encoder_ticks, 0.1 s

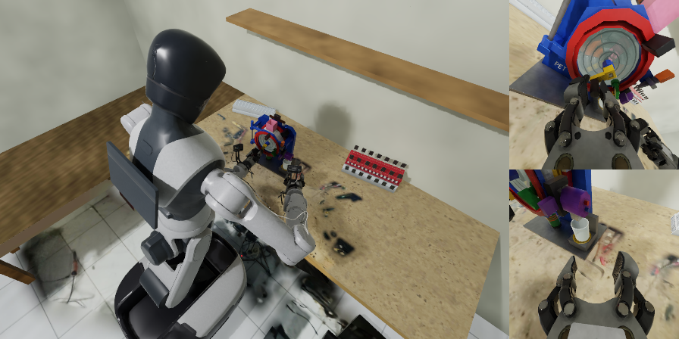R joints -56 -35 26 -87 -37 -1 -11, 495 -189 91, 77 55 -32, 58 -82 0, 69. L joints 75 -89 -38 -72 20 21 55, 475 42 135, 100 10 2, 5 -72 69, 16. Camera -269 -590 1164, 47 43 -77, 67 -74 0
1411,1650,2340,1055,1631,2040,1919,69,2899,1040,1614,1229,2281,2291,2671,16

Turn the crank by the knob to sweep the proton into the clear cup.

1411,1650,2340,1055,1631,2040,1919,70,2915,1080,1606,1158,2277,2317,2651,9
